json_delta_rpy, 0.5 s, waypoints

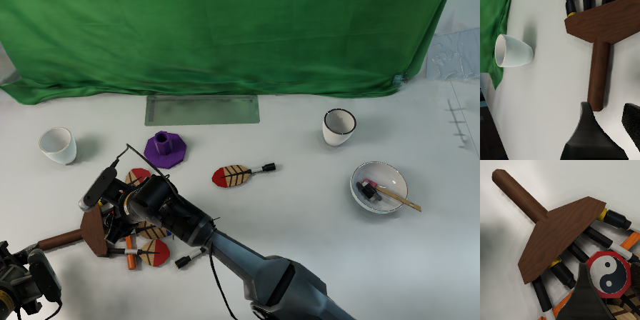R 344 247 52, 25 48 -84, 90 -44 1, 41. L 247 394 63, 76 -1 -65, -63 -29 -73, 34. Camera 12 15 824, 51 -2 -86, -1 -100 2

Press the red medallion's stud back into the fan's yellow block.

{"right": {"position": {"x": -2.3, "y": -0.2, "z": 16.2}, "rotation": {"roll": 0.6, "pitch": 0.2, "yaw": 0.0}, "grip": 0.00}, "left": {"position": {"x": -0.1, "y": -0.1, "z": -0.2}}}
